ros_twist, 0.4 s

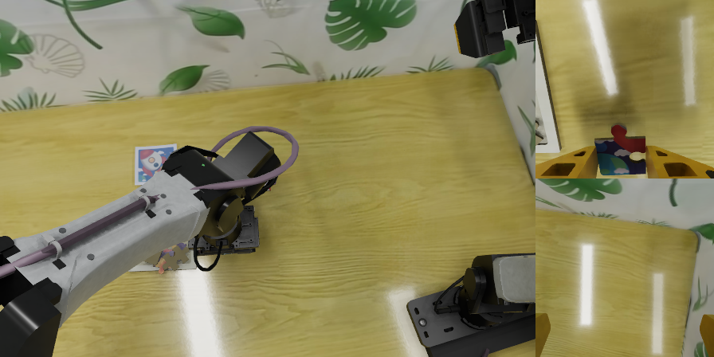R 279 -361 312, 45 0 -89, -2 -100 -1, 94. L 196 26 50, 4 -5 -100, -21 -98 4, 29. Camera -14 23 753, 38 -11 -92, -28 -96 0

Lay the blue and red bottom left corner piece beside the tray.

right_twist: {linear: {x: 0.000, y: 0.000, z: 0.000}, angular: {x: 0.00, y: 0.00, z: 0.00}}
right_gripper: {position: 0.094}
left_twist: {linear: {x: 0.001, y: -0.001, z: 0.003}, angular: {x: -0.02, y: 0.00, z: 0.00}}
left_gripper: {position: 0.025}
